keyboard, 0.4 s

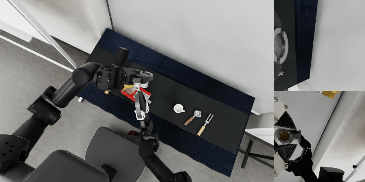R 4 851 197, -23 -48 85, -32 -79 -53, 36. L 48 784 287, 74 61 28, 64 -51 -58, 68. Camera 1174, -1 97 25, 100 1 0

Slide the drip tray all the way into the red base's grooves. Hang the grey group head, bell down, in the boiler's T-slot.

R> r1 w3 x9 L> x41
